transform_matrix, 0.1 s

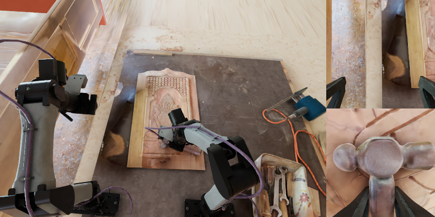R 277 -84 38, 19 13 -97, 94 -30 15, 30. L 276 274 307, 47 0 -88, 0 -100 0, 90. Camera -90 -30 874, 55 2 -83, 7 -100 3
right matrix: 0.276 0.941 0.194 0.277 0.944 -0.303 0.129 -0.084 0.181 0.147 -0.972 0.038; gripper: 0.030
left matrix: 0.883 0.004 0.469 0.276 0.004 -1.000 0.001 0.274 0.469 0.001 -0.883 0.307; gripper: 0.090

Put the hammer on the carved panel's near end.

right matrix: 0.275 0.936 0.217 0.280 0.941 -0.309 0.138 -0.082 0.196 0.167 -0.966 0.040; gripper: 0.000
left matrix: 0.883 0.004 0.469 0.276 0.004 -1.000 0.001 0.274 0.469 0.002 -0.883 0.307
